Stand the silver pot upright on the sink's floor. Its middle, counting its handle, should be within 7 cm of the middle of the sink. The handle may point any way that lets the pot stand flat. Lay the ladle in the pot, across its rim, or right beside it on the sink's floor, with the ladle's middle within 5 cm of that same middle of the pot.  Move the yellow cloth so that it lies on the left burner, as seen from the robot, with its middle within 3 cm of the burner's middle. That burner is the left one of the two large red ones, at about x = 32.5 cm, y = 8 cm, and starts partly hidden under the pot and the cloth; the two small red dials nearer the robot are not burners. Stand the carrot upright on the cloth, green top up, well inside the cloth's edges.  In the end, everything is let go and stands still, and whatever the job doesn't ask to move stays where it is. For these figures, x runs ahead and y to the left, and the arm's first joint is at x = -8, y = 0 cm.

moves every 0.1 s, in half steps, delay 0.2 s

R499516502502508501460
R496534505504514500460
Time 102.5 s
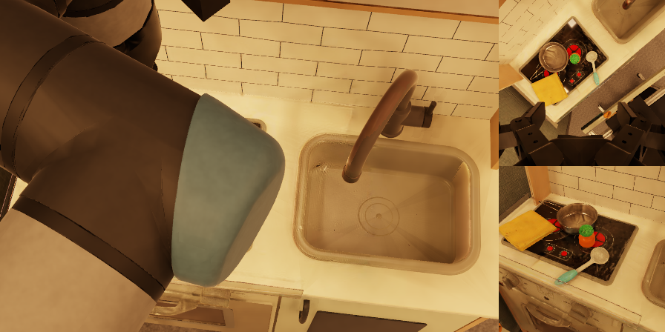C568 R475634319502600501566500425085

R493572508508530501460
R487608512512544502490
R483644517515558506460
R479670522517568506472
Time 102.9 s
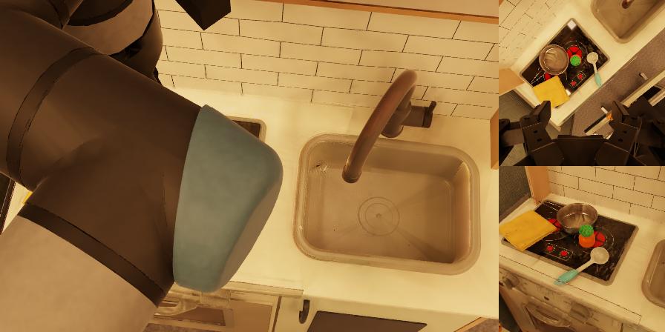C568 R475637320502600503562501421065

R478686526516570508485
R476696530515572510485
R476694531514566509500
R476688531511560510500
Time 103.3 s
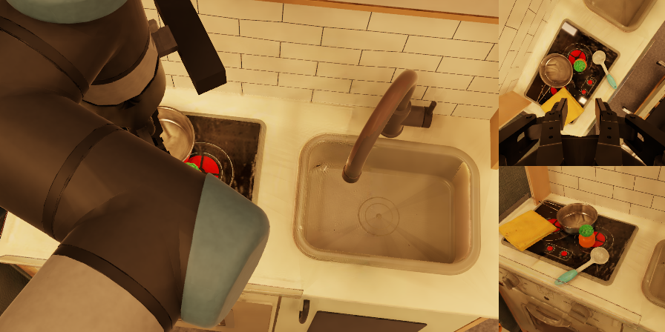C568 R473656323502600509539508408032

R479668528507552509500
R480648525505544508500
R483616517504532508500
R485590512502524507500
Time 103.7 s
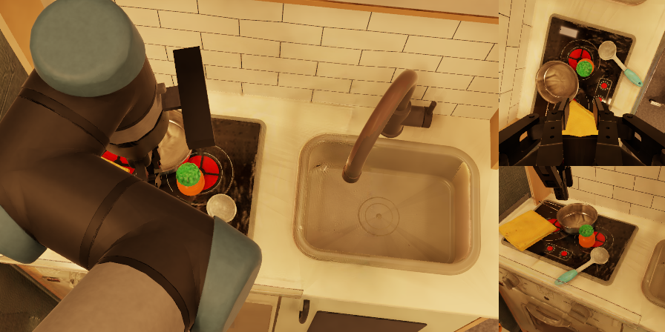C568 R471677328501599515514514402030

R489560507500514504500
R491538501499508504500
R492522497
R493514495
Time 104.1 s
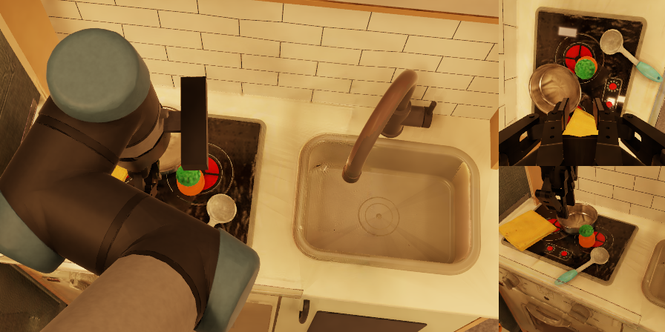C568 R470688330501599516502516401030

R495510496
R495508496
R495506496
R497504497
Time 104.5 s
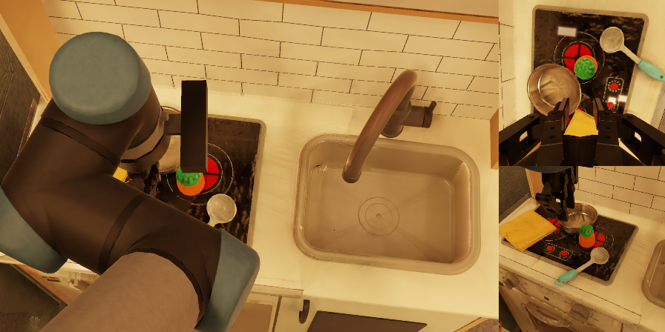C568 R470690331500599516501516401030

R497502497
hold
hold
hold
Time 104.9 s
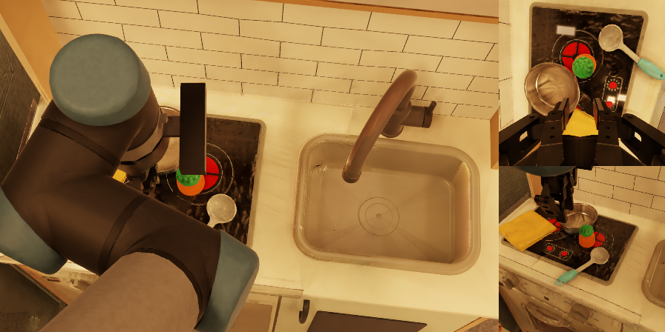C568 R469691330500599515501515401030

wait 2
R504516508
R503532514498500499500
R505558521496500500500
R504580525494500500500
R502578522
R502570518
R502550511498500499470
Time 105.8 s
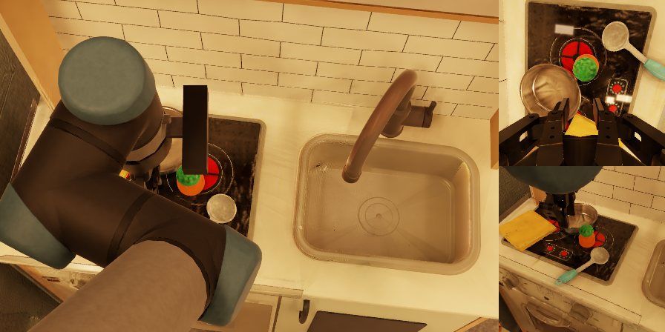C568 R469697332500599514501514401030

R502534507498500499470
R501520503500500500470
R502510501
R502506501500500500483
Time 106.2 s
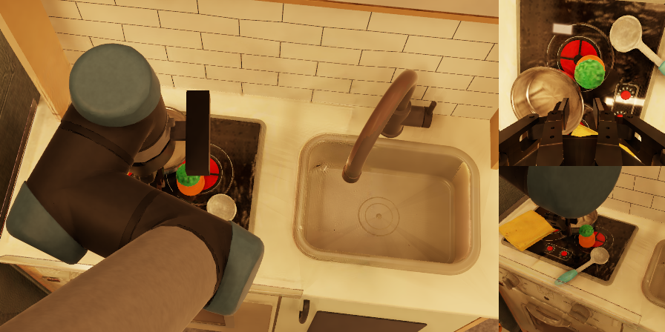C568 R469703334500599513501513401024

R502502501500500500494
R503488497498500499494
R505472493498500499494
R507466488
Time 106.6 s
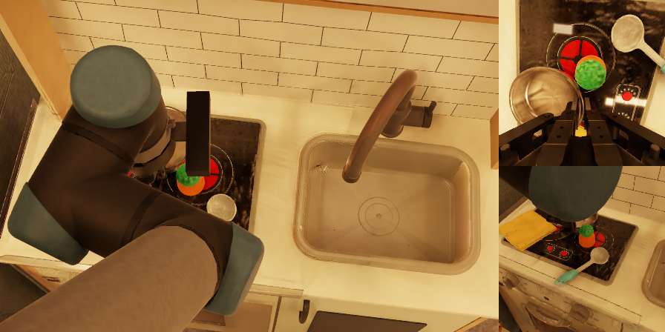C568 R469704334500599513501513401006

R509460486
R510468489
R508476495
R507484498
